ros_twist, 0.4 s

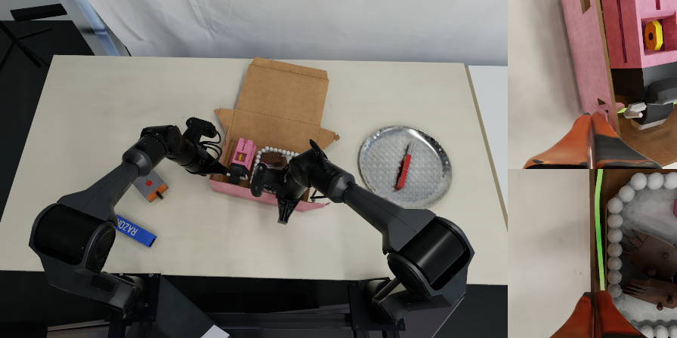R 235 -67 84, 0 15 -99, 98 -22 -3, 3. L 311 121 81, 9 -32 -94, -40 -88 26, 0. Camera -5 -2 885, 37 1 -93, 2 -100 0

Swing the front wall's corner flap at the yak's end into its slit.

right_twist: {linear: {x: -0.020, y: -0.034, z: 0.011}, angular: {x: -0.02, y: 0.05, z: 0.04}}
right_gripper: {position: 0.000}
left_twist: {linear: {x: 0.093, y: 0.067, z: 0.095}, angular: {x: -0.24, y: 0.13, z: 0.22}}
left_gripper: {position: 0.040}
